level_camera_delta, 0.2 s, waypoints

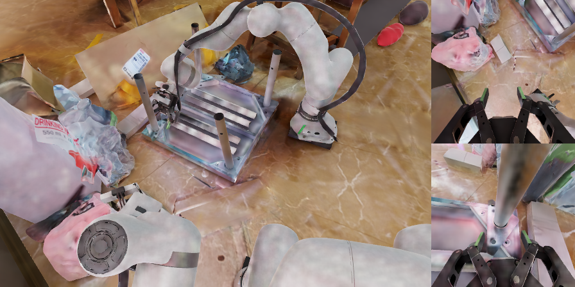R -280 991 750, -42 59 -69, -90 -17 41, 86. L -190 686 161, -12 96 27, 91 0 41, 68. Camera 1024, 0 84 54, 100 0 0

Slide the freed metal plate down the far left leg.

R515493503502499501500 L499500499500500500501
